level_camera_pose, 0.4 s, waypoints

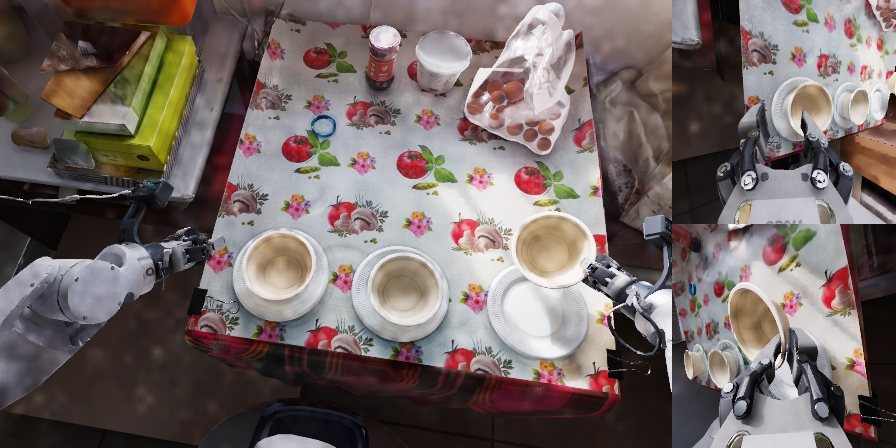R 434 743 235, -16 70 70, 83 47 -29, 6. L -215 721 268, 46 71 53, 88 -46 -14, 45. Camera 845, 0 92 39, 100 0 0
R608686309484570570583547471006 L446680317546571553588454486045

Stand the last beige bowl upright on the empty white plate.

R606690290485572568584545471004 L446680317546571554588454486046
